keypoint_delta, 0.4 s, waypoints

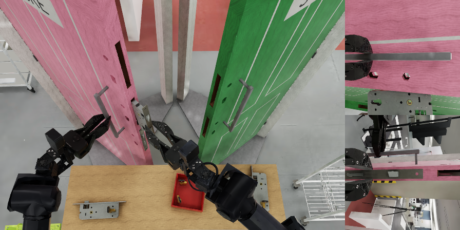R -77 825 368, -66 12 74, 75 0 67, 20. L -235 875 422, 61 17 77, 78 0 -62, 14. Camera 1148, 0 90 44, 100 0 0

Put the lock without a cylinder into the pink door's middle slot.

R501500505510498509479498483 L500500500489500509511500491
